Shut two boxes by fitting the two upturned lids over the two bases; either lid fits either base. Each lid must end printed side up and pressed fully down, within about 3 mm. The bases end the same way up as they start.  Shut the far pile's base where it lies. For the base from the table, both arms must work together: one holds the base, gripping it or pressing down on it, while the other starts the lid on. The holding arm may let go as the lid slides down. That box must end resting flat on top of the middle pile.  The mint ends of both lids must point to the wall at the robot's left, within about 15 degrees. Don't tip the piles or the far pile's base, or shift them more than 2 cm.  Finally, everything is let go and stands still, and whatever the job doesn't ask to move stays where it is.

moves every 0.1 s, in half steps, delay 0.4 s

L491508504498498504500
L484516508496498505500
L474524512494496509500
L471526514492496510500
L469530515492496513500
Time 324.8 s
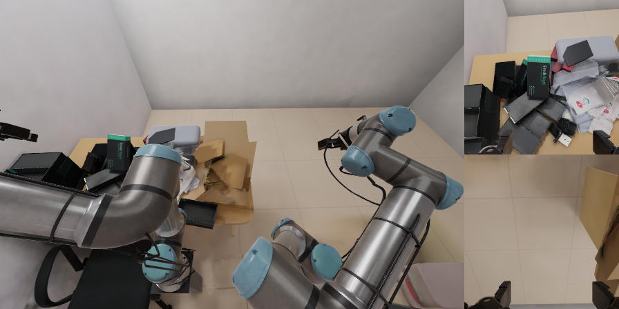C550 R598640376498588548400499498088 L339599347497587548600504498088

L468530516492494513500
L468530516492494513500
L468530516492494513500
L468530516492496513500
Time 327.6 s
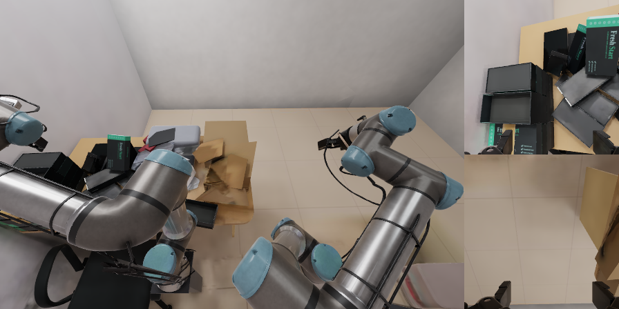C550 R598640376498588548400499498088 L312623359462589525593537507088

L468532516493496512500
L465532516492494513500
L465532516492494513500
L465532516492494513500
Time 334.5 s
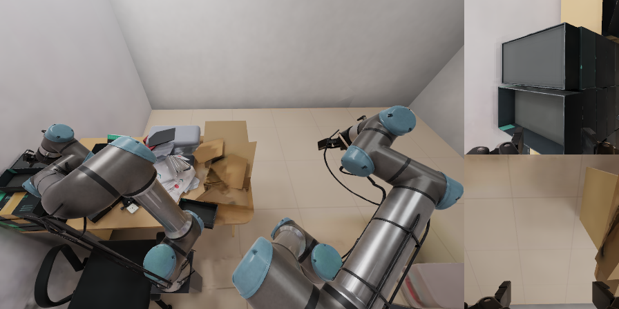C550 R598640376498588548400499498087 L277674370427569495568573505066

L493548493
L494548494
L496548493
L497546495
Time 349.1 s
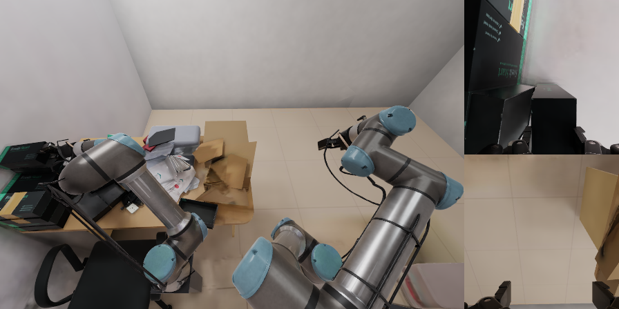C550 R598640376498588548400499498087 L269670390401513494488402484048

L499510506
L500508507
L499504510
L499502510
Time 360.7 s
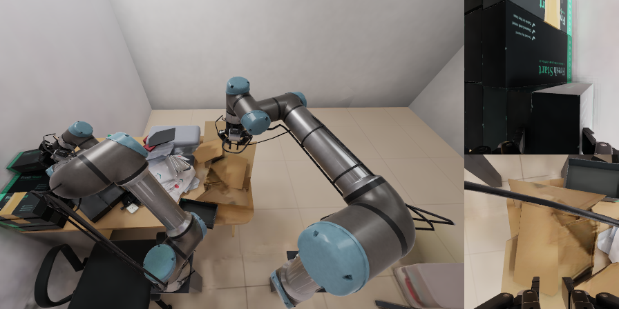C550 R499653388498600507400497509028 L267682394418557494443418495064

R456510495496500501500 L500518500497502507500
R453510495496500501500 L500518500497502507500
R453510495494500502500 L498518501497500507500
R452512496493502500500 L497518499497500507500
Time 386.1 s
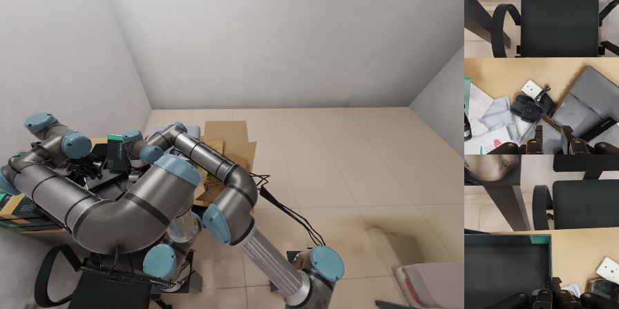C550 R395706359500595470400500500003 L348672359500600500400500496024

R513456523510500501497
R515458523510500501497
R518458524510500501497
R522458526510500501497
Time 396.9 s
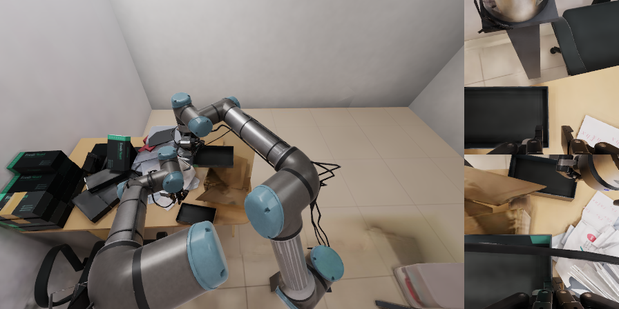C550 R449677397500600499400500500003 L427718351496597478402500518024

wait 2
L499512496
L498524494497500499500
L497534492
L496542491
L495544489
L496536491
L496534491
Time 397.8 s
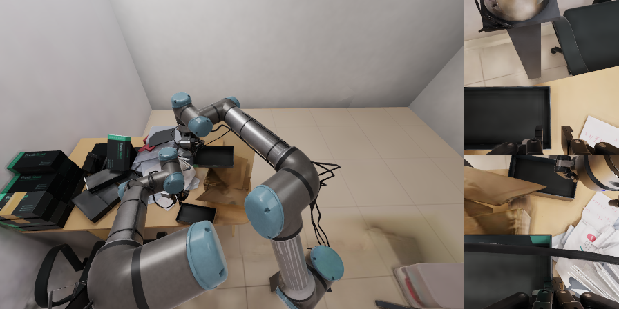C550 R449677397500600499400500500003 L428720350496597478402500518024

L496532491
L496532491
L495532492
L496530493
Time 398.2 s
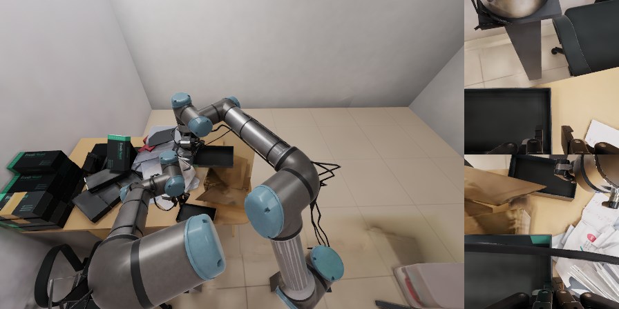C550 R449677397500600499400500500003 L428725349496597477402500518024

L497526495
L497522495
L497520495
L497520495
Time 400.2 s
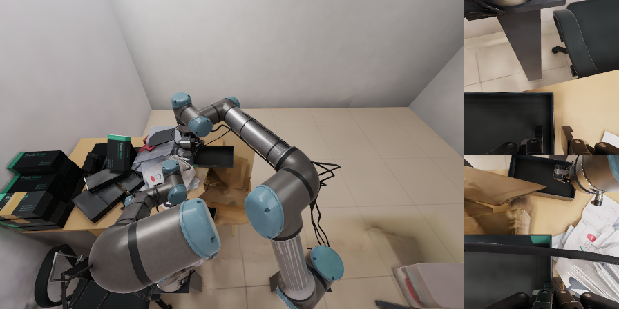C550 R449677397500600499400500500003 L427736347496597477402500518024

L499508498
L499506498
L499504498
hold
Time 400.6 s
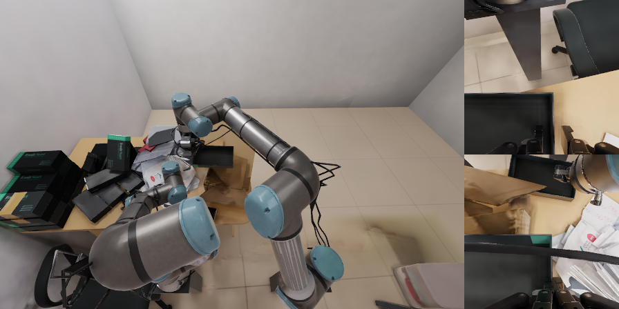C550 R449677397500600499400500500003 L427737346496597477402500518024

hold
hold
hold
L498500501500498500476
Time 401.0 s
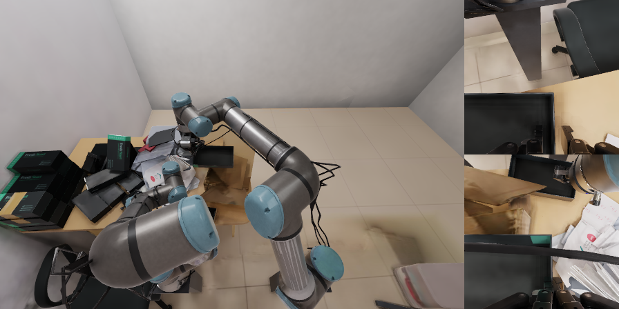C550 R449677397500600499400500500003 L427738346496597477402500518024

L498500501500498500476
L500500500500498500476
hold
L500498500500500500487
hold
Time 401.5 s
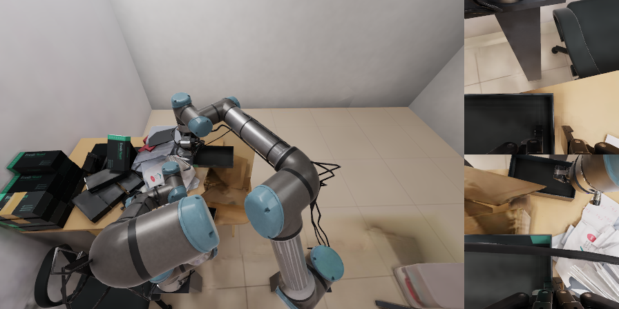C550 R449677397500600499400500500003 L427738346496597477402500518024

hold
hold
hold
hold
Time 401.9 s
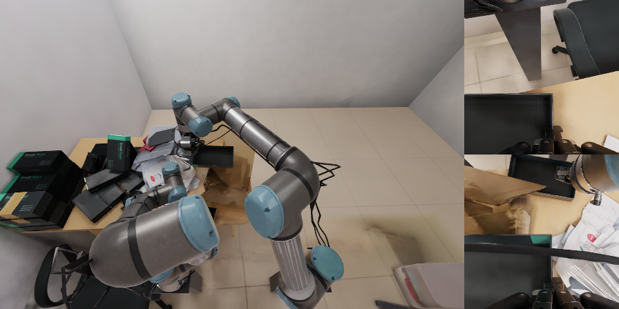C550 R449677397500600499400500500003 L426738346496597477402500518003

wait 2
L498488501
L496476501
L493466500
L493462500
L482468498500498500498
L472476494500496500498
L464484493
L457490490500494500498
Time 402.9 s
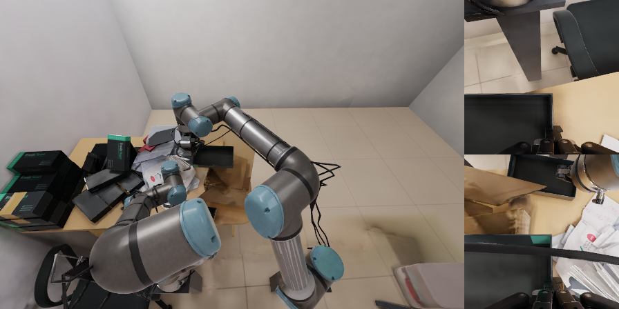C550 R449677397500600499400500500003 L426736346496597477402500518003

L455492489
L457494490
L457496490500494500498
L456498488
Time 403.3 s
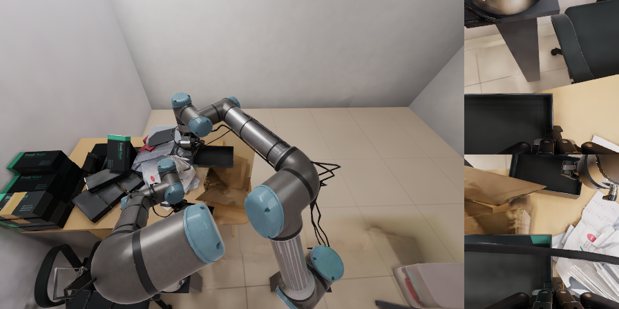C550 R449677397500600499400500500003 L423732345496597477401500517003

L455500489500494500498
L454502487
L454502487500494500498
L452502486
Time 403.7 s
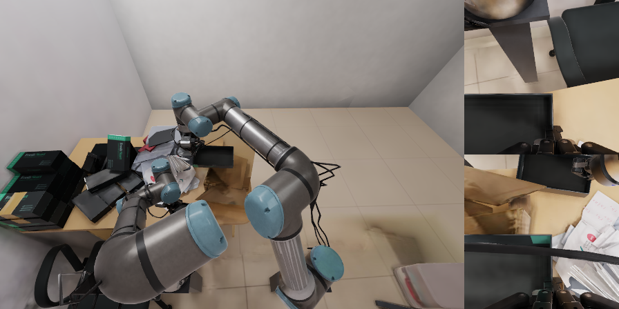C550 R449677397500600499400500500003 L418731344497597477401500515003

L458502487
L458502487498494501498
L459502489
L456502488500494500498
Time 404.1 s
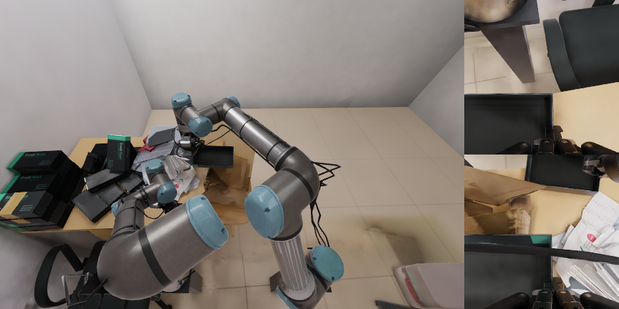C550 R449677397500600499400500500003 L412731343497597477401500513003

L455502489
L452502489500494500498
L452502489
L457502490
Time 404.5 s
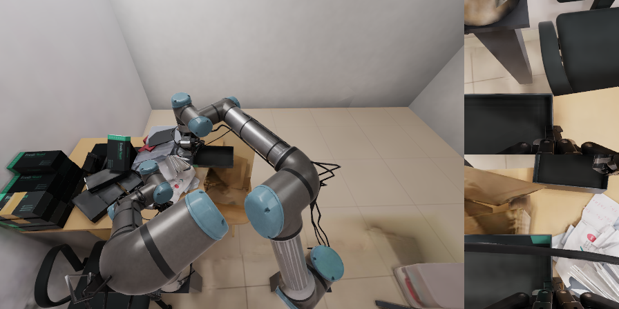C550 R449677397500600499400500500003 L407731342497597477401500511003

L457502490500494500498
L457500490
L455500489500494500498
L453500490
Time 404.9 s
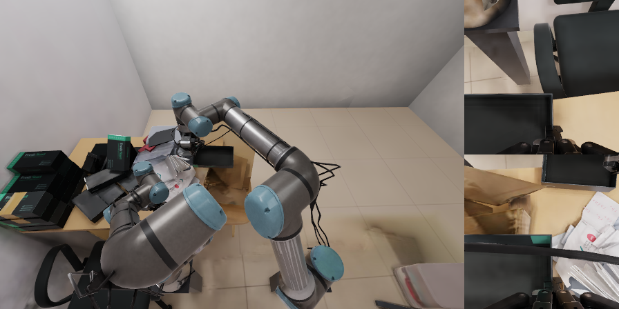C550 R449677397500600499400500500003 L402731340498597477400500509003

L452500489500494500498
L452502489
L457502490
L457502490500494500498
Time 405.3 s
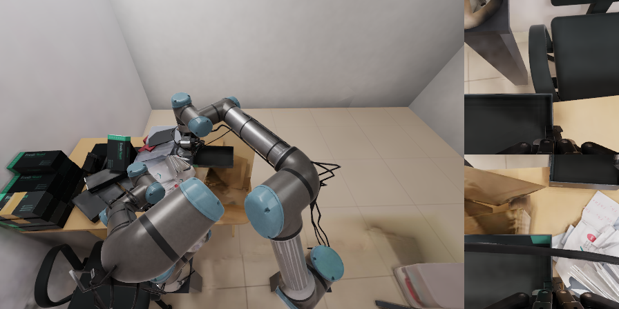C550 R449677397500600499400500500003 L397731339498597477400500506003

L456502491
L455500489500494500498
L453500490
L452500489500494500498
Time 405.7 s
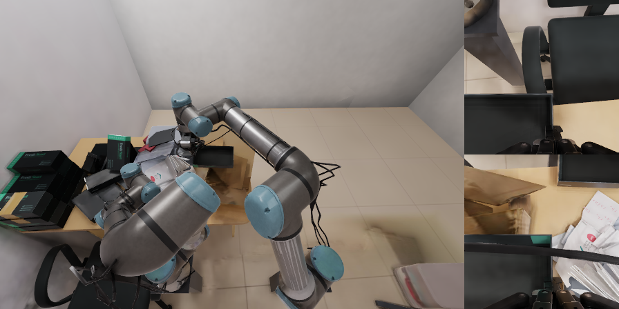C550 R449677397500600499400500500003 L391731338499597477400500504003

L452502489
L457502490
L458504491500494500498
L461504492
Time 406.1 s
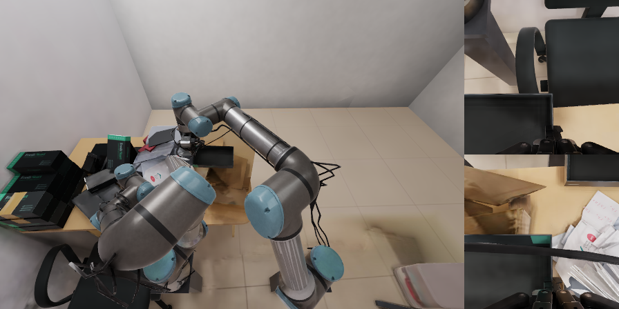C550 R449677397500600499400500500003 L386731337499597477400500502003

L463504491
L466504491
L468506492500496500498
L471506493
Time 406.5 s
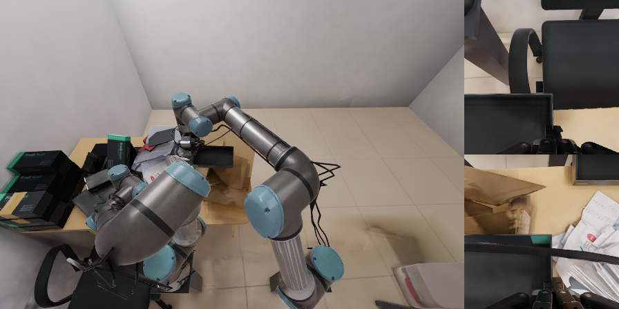C550 R449677397500600499400500500003 L380731335500597477400500500003

L474506493
L478504495
L483508497
L489510498
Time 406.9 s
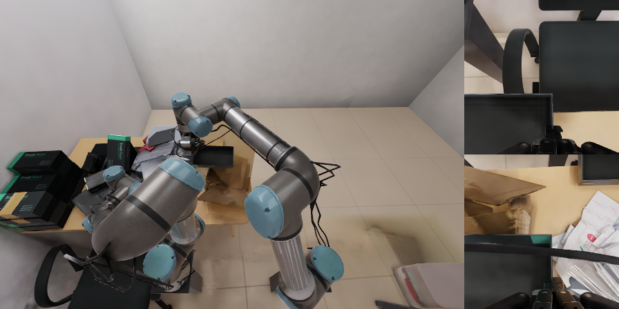C550 R449677397500600499400500500003 L376732334500597477400500499003

L492514498
L492514498
L494514499499498498498
L496516498
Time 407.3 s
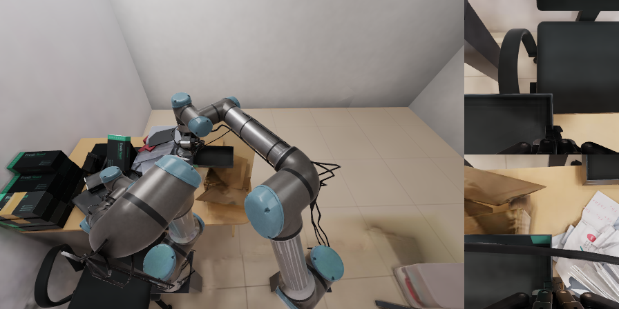C550 R449677397500600499400500500003 L374732334500597477400500498003

L498514497
L499512498
L499510498
L502510499
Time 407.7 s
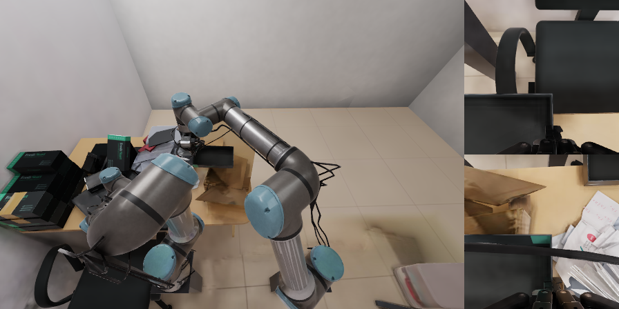C550 R449677397500600499400500500003 L372733334500597477400499498003

L502512499
L502512499
L502512499
L502512499
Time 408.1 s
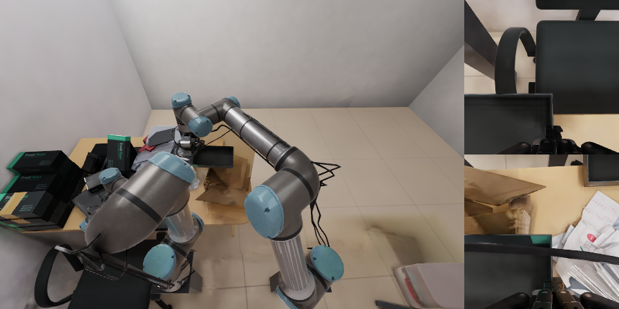C550 R449677397500600499400500500003 L372735334501597477400500497003

L502512499
L503512498
L503512498
L503512498
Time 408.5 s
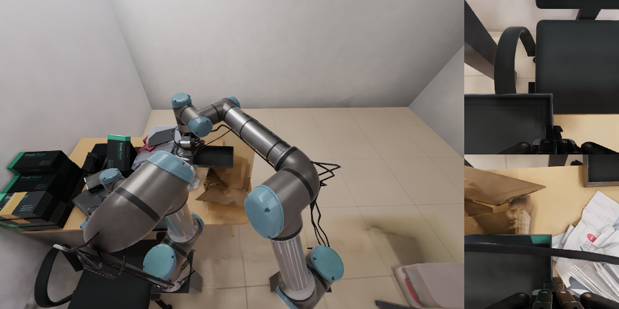C550 R449677397500600499400500500003 L372736334501597477400500497003

L502510499
L502508499
L502506499
L502504499
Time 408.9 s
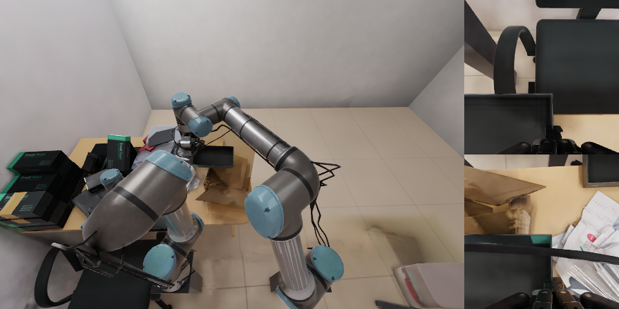C550 R449677397500600499400500500003 L372737334501597477400500497003

L502504499
L503504498
L503502498
hold
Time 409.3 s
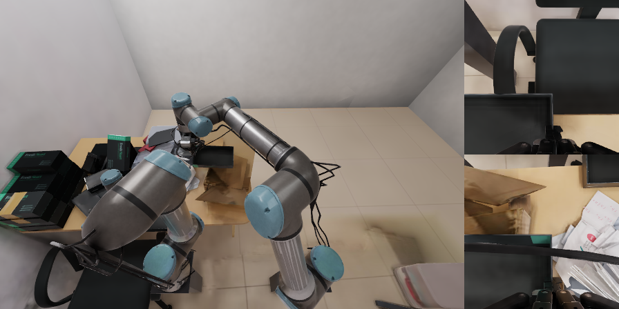C550 R449677397500600499400500500003 L372737334501597477400500497003

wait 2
L502500499500500500540
L502498499500500500540
L500486500500500500540
L500476500500500500540
L498464501500500500540
L498456504502500499539
L498452504502500499525
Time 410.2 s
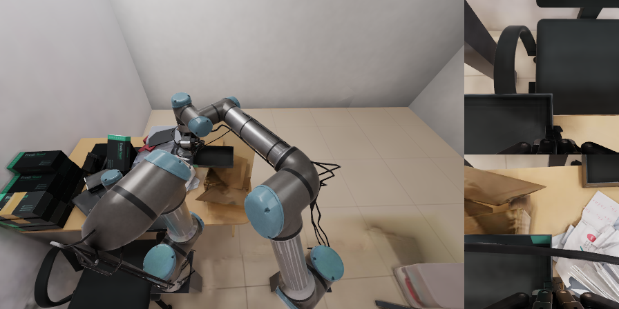C550 R449677397500600499400500500003 L372738333501597476400500497008

L500452507504498495524
L499452510506498491515
L500452512507496488500
L502450513508496487500
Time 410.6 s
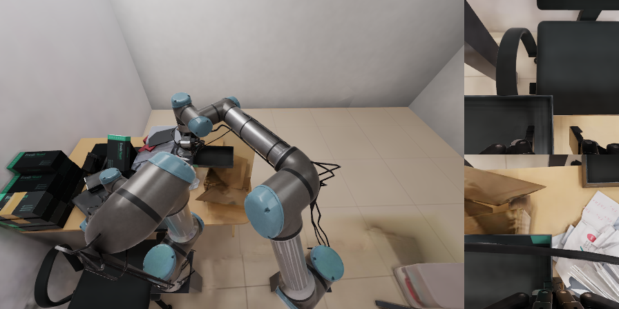C550 R449677397500600499400500500003 L372734333501597476400501497047

L502454513508496487500
R500500500501518502497 L501454516510496486500
R500500500501536502497 L502456518511496483500
R500500500501554502497 L503454519512496482500
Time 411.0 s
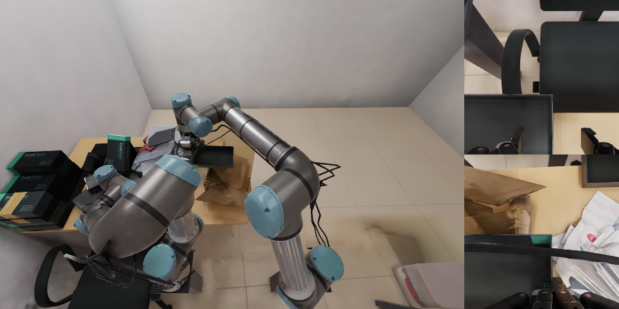C550 R449677397500600499400500500003 L373729334505597478400504496066

R500498500500566500497 L503454519514496481500
R500498500500564500497 L503456519512496482500
R500498500500568500497 L503456519512496482500
R500498500500568500497 L502456521512496482500
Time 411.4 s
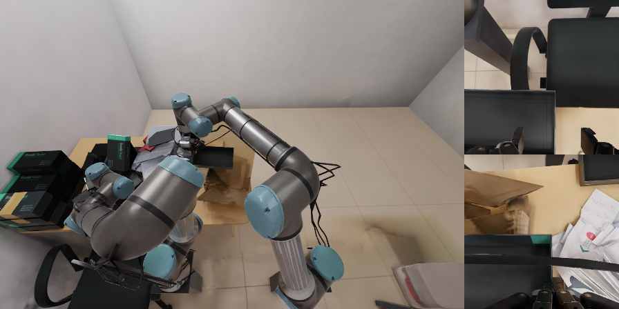C550 R449677397500600499400500504003 L373724336510598481401509495066

R501498502500572500497 L502454521513496480500
R501498502500574500497 L502452521513494480500
R501498502500568500497 L503456519512496482500
R500498500500568500497 L503456519512494482500
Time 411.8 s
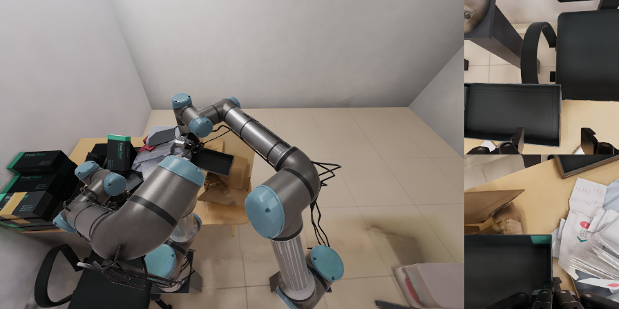C550 R449677397500600500406500533003 L374718338519597487402518493066

R500498500500568500497 L503456519514496481500
R500498500500572500497 L502456521513496480500
R500498500500574500497 L502454521513496480500
R502498499500568500497 L500458519511496481500
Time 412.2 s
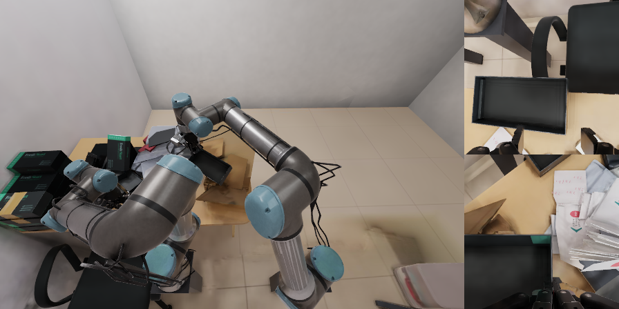C550 R449677397500600500420500559003 L374713340527596493404526493066

R502498499500568500497 L503456519511494481500
R502498499500570500497 L503456519511494481500
R502498499500572500497 L503454519513494480500
R500498500500574500497 L502454521513494480500
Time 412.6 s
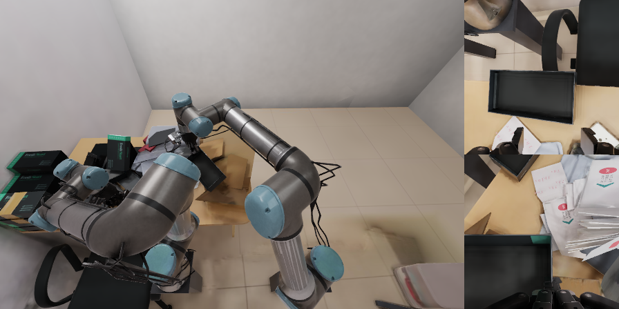C550 R449677397500600500440500580003 L375708343535594498406535492066

R500498500500568500497 L502458518512496482500
R500498500500592500497 L500468514529536490500
R500498500500618500497 L499480510547574498500
R500498500500642500497 L499488506564610506500
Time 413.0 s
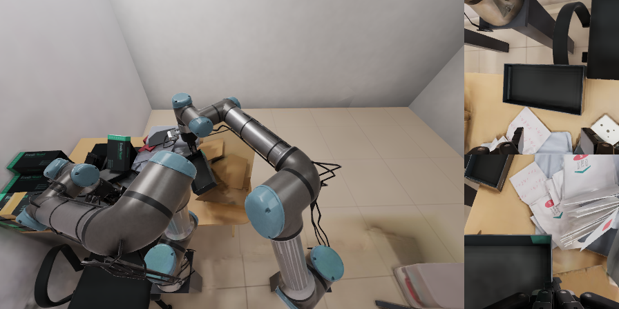C550 R449678397500600500466501594003 L375702345542590504410543492066

R500498500500658500497 L498494504576634510500
R500498500500668500497 L499496503583646513500
R500496500500672500497 L498498501586652515500
R500496500500632500497 L498498501586656515500
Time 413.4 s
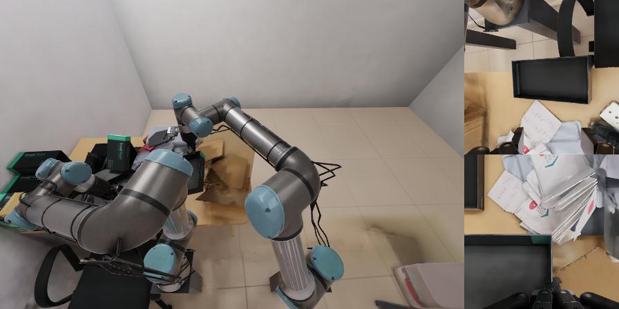C550 R449678397500600499503501600003 L376698346548588508412547508066

R500496500500590500497 L498500501588658517500
R500496500500552500497 L498500501590660517500
R502498499500526500497 L498500501590662517500
R502498499502512499497 L498500501592664516500
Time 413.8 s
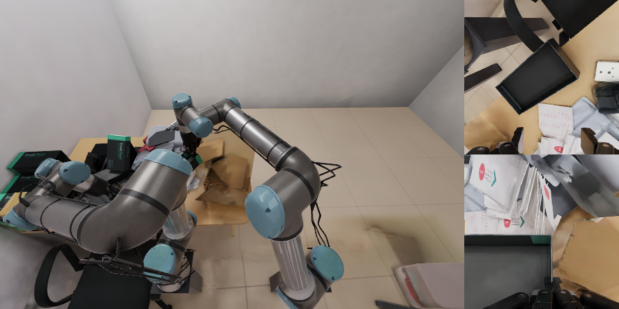C550 R449678397500600499565500576003 L376698347549587509433531567066

L498500501593668518500
L508494509582630508500
L517490518570592497500
L524484525558556486500
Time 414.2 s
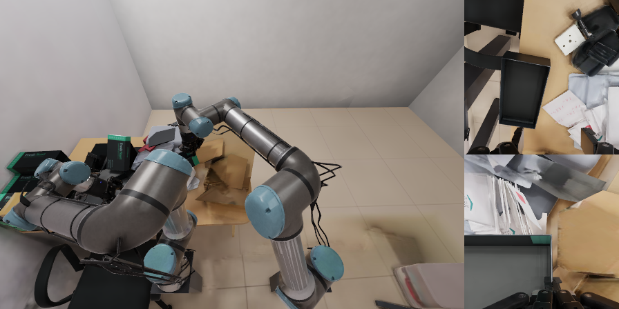C550 R449678397500600499584500554003 L376698347548587509486498599066

L520486523538528485500
L522484526530510480500
L523482528525502476500
L527480530526498474500
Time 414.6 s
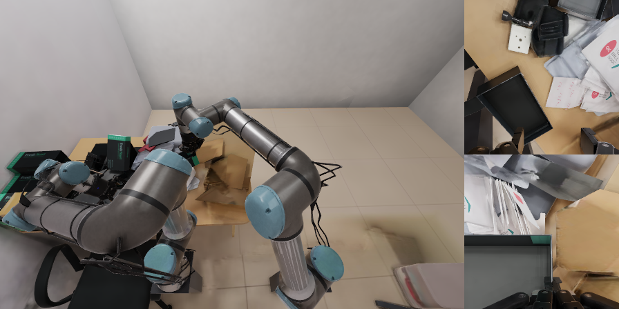C550 R449678397501600500585500553003 L377697347551585511538466586066

L521484525521498477500
L522484526522496476500
L523482528522496476500
L527480530525496472500
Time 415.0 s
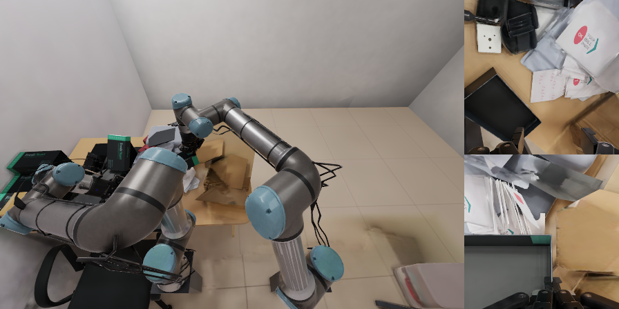C550 R449677397501600500585499553003 L380695350559579519541451577066

L521484525519496478500
L522484526521496477500
L522482526522496476500
L524480530525496472500
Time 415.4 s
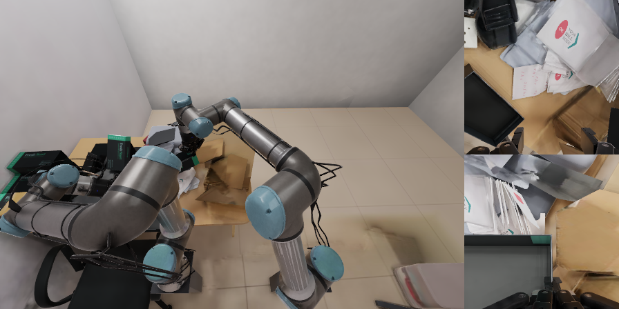C550 R449677397501600500585499553003 L383693354566570526534440573066

L520484523521496477500
L522484526522496476500
L523482528521496474500
L527480530525496472500
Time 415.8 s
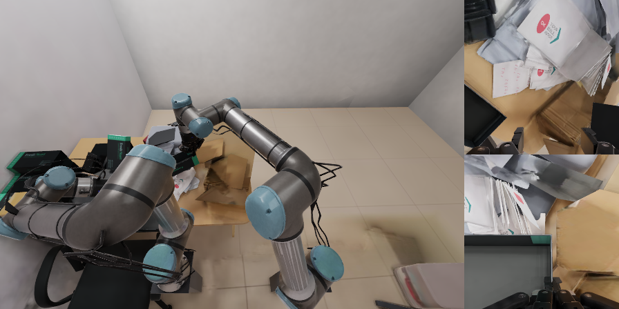C550 R449677397501600500585499553003 L386691357573560533526431567066

L521484525519496478500
L521484525521496477500
L521486525520496475500
L523484523520496475500
